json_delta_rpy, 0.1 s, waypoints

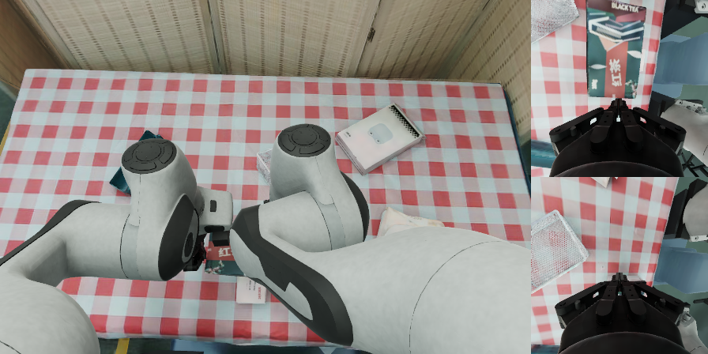R 305 -57 133, -20 0 -98, -98 -9 20, 1. L 279 126 137, -20 -4 -98, -98 -8 20, 1. Camera 145 -18 869, 38 2 -92, 3 -100 -1

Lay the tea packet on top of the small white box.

{"right": {"position": {"x": -27.9, "y": -2.8, "z": -10.0}, "rotation": {"roll": 1.9, "pitch": -1.4, "yaw": -2.9}, "grip": 0.00}, "left": {"position": {"x": -25.5, "y": -16.8, "z": -16.0}, "rotation": {"roll": -1.0, "pitch": -0.9, "yaw": -1.4}, "grip": 0.00}}
